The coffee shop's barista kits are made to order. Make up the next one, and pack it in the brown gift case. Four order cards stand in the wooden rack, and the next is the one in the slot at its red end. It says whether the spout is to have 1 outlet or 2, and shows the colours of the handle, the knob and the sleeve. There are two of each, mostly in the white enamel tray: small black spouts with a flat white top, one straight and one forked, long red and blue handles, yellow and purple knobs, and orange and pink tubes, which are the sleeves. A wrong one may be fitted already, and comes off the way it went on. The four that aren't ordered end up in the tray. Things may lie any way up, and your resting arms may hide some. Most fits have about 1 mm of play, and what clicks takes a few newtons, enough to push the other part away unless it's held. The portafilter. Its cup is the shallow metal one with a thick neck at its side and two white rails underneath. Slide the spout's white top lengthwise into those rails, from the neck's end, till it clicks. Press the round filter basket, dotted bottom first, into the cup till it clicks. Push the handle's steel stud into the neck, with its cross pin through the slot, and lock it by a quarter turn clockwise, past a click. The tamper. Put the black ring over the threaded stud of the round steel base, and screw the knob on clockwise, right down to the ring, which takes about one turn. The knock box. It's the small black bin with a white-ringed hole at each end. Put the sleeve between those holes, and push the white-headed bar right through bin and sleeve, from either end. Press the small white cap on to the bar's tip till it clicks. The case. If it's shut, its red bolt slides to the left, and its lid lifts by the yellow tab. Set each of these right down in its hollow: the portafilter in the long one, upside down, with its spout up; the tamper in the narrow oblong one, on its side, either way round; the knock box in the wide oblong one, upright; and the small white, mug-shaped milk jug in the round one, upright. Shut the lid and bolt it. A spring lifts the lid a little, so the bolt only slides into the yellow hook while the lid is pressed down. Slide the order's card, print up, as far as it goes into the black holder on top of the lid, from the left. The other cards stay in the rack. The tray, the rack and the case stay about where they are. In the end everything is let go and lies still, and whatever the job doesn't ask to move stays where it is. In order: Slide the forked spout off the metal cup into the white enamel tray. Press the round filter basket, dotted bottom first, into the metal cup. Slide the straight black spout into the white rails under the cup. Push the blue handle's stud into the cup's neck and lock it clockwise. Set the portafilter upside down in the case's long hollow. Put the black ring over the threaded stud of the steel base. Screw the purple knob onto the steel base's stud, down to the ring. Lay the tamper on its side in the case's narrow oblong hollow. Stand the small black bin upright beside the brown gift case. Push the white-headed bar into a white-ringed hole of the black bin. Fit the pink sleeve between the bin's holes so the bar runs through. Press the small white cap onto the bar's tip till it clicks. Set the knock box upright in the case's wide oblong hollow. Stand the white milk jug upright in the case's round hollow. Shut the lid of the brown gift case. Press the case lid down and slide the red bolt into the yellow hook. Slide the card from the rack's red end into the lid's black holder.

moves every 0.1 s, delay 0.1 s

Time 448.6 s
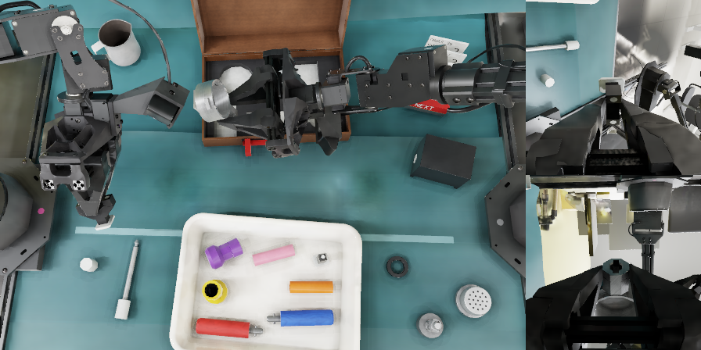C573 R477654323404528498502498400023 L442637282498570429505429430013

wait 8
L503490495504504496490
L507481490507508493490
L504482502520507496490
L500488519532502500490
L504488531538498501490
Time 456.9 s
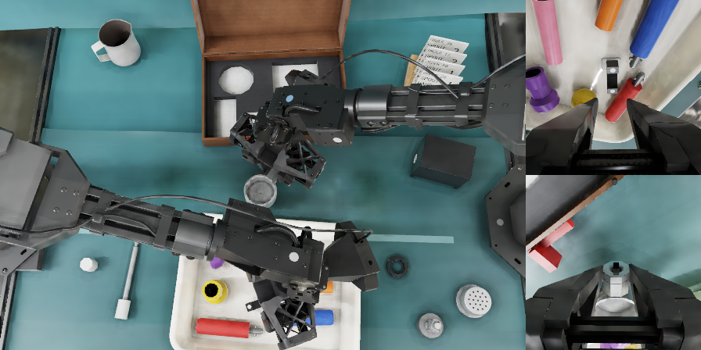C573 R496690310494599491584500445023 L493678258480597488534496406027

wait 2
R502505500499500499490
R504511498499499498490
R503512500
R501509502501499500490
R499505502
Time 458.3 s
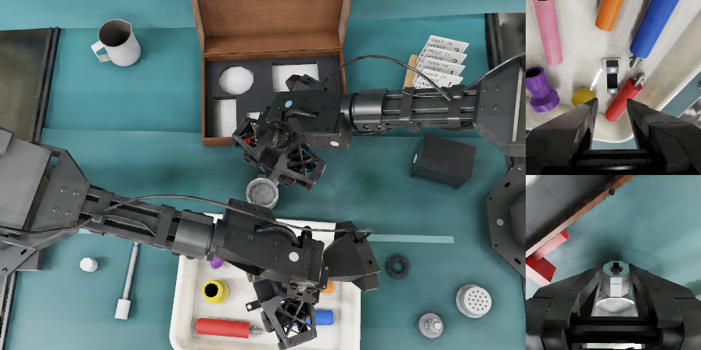C573 R497694310495600491584499445023 L493678258480597488534496406027

hold
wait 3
R501500500500500501515
R501500500500499501515
R501500501500500500513
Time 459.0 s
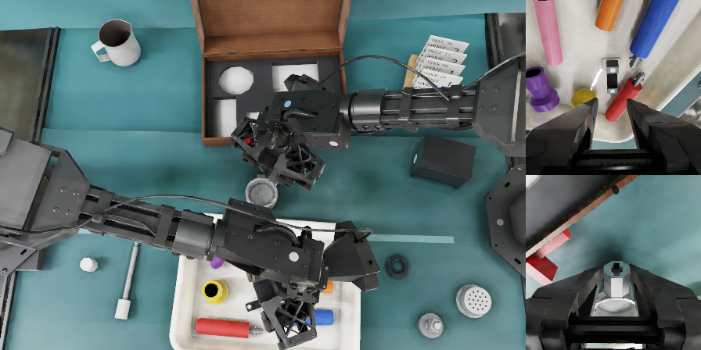C573 R497695311494599492584500446035 L493678258480597488534496406027

hold
R494478503501501505500
R486458507502501509500
R484436510502501511527
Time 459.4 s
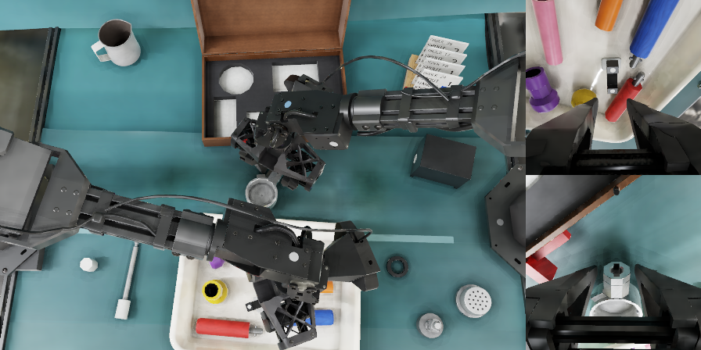C573 R496692311493599492584502446037 L493678258480597488534496406027

R485423512502501510528
R492414511502501507516
R499410511502501506500
R517411504502497503500
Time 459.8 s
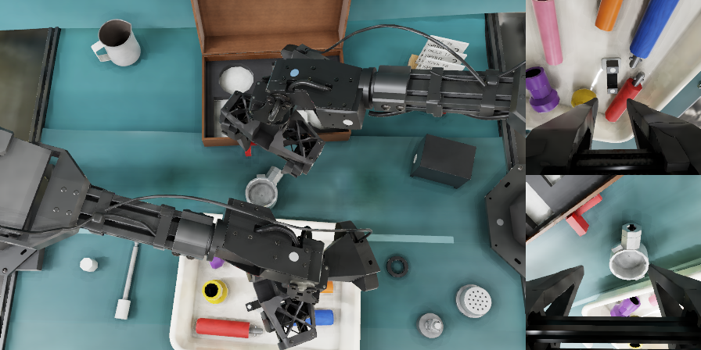C573 R493668312487599493585507448064 L493678258480597488534496406027

R532415497501493500500
R542430493503481499500
R547444491504471499500
R547456491505465500500
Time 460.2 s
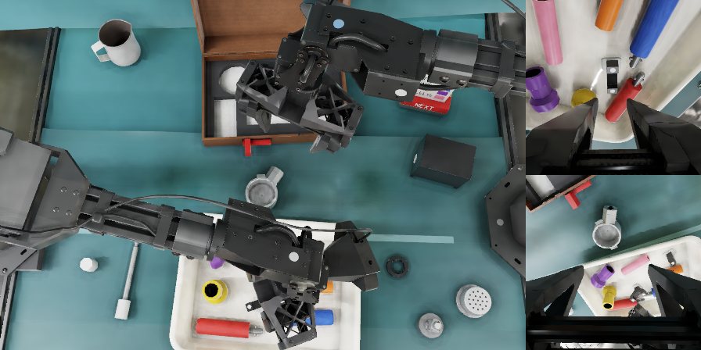C573 R506645310491599493594506468064 L493678258480597488534496406027

R546464490505462500500
R544469489505461501500
R544473489505461502500
R544475488505461502500
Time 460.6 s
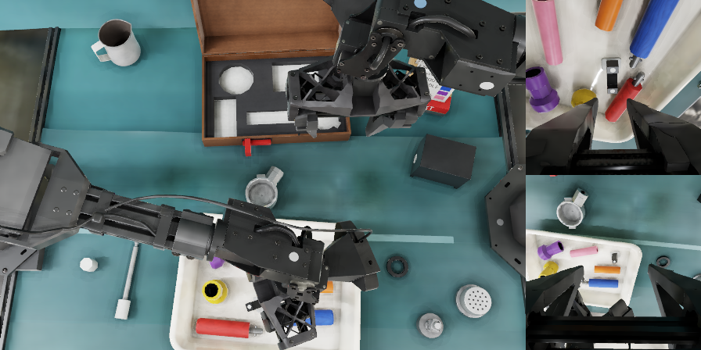C573 R522635307494600494598507518064 L493678258480597488534496406027

R544477489504461501500
R545480488504461501500
R545483489504461501500
R548490483504458500500
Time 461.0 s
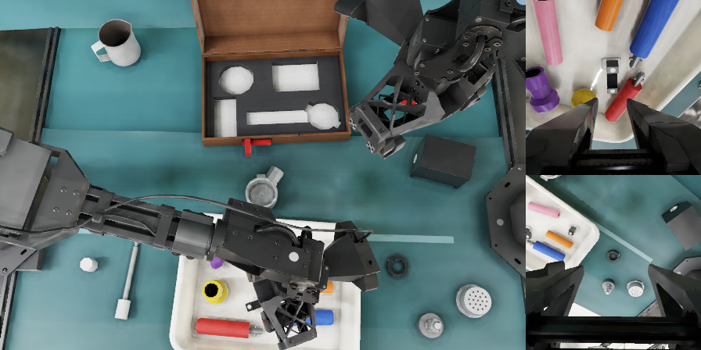C573 R538628303495600496577507564064 L493678258480597488534496406027

R551496477504456498500
R545516461502455493500
R538535450500455487500
R524550445501479489500
